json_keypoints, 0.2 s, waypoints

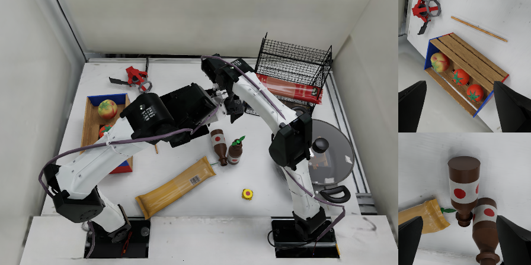R 355 -34 135, 14 10 -99, 18 -98 -8, 80. L 238 116 335, 68 -7 -73, -69 -38 -61, 74. Camera -155 46 951, 49 -1 -87, 0 -100 1
{"right": {"points": [338.4, -46.2, 253.3, 346.0, 15.2, 138.9, 364.1, -83.0, 131.3]}, "left": {"points": [156.6, 123.7, 422.0, 205.7, 97.8, 305.7, 271.1, 133.6, 363.7]}}

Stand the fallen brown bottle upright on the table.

{"right": {"points": [321.7, -35.1, 214.1, 312.3, 14.4, 94.4, 330.1, -83.7, 93.9]}, "left": {"points": [158.6, 153.8, 451.9, 219.9, 97.7, 353.2, 274.7, 162.6, 396.3]}}
